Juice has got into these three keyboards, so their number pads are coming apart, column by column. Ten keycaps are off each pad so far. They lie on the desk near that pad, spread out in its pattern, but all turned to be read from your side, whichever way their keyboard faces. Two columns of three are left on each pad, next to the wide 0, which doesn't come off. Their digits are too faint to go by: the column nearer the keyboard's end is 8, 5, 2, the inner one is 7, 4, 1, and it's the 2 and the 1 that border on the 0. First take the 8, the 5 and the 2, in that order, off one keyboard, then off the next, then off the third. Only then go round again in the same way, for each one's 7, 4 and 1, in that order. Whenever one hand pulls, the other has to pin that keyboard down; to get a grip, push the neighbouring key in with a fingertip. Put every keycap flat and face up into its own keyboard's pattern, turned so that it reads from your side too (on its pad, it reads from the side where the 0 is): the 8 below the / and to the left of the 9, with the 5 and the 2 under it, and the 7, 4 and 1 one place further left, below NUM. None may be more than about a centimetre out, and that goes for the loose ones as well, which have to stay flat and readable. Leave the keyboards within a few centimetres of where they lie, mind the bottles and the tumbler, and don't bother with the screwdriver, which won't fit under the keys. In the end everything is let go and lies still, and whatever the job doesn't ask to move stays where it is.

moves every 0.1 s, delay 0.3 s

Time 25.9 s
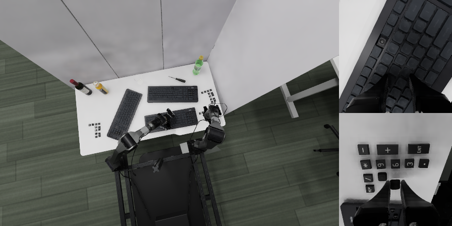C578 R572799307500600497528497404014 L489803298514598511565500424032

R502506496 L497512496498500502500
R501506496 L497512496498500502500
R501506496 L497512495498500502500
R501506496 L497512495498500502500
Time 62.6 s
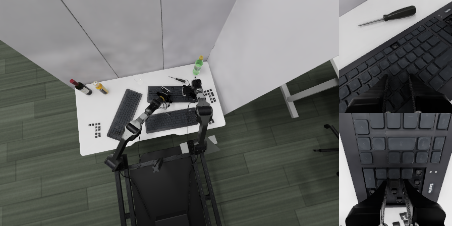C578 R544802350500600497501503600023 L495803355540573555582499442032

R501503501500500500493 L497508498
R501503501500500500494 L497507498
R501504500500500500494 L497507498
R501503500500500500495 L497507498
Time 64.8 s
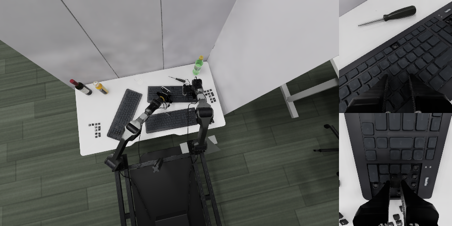C578 R544797350500600500501500600014 L495803355540573555582499442032

R500503501 L497507498
R500503500 L497508498
R501502500 L496508498
L497507498
L497507498
L497508498
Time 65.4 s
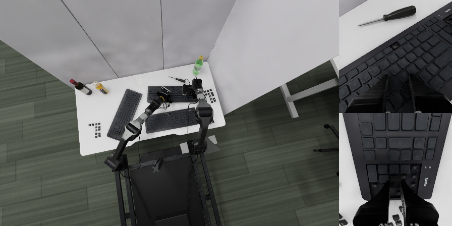C578 R544797350500600499501501600014 L495803355540573555582499442032

L497507498
R512497498500498500500 L497507498
R523494496501496499500 L497507498
R532494495500494499500 L497508498
R537494493500493499500 L497508498
R538496492500493499500 L497507498
R537498491499493499500 L497507498
R537499492499493499500 L497508498
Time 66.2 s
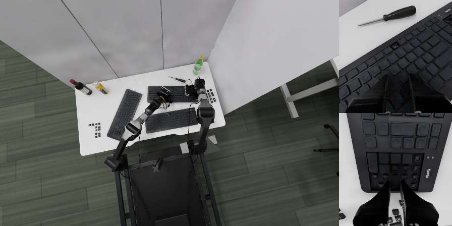C578 R552796349500600500497500600014 L495803355540573555582499442032

R537499492499493499500 L497508498
R537500492499493499500 L497507498
R534501492499493499500 L497507498
R524501494499495499500 L497508498
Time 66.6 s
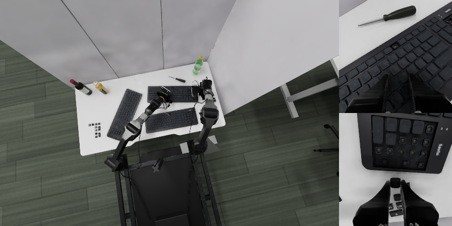C578 R563796347500600499491501600014 L495803355540573555582499442032

R520503495499495499500 L497507498
R518505496499496499500 L497507498
R516506497499495500500 L497507498
R515506498499496500500 L497507498
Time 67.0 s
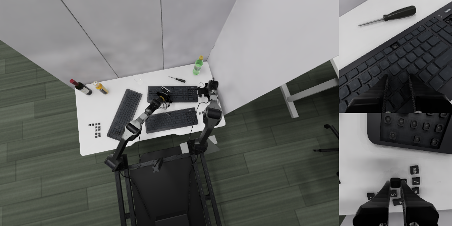C578 R573797345501600498486502599014 L495803355540573555582499442032

R514504499500497500500 L497507498
R509502500 L497508498
R505504500 L497507498
R503506501 L497507498
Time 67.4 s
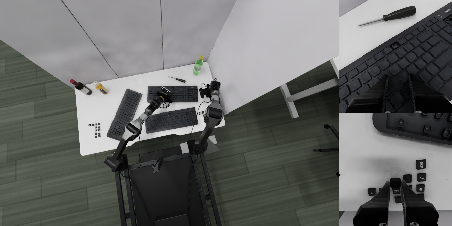C578 R577799344501600496482504598014 L495803355540573555582499442032

R502508501 L497507498
R502509500 L497507498
R502507499 L497507498
R501505498 L497508498
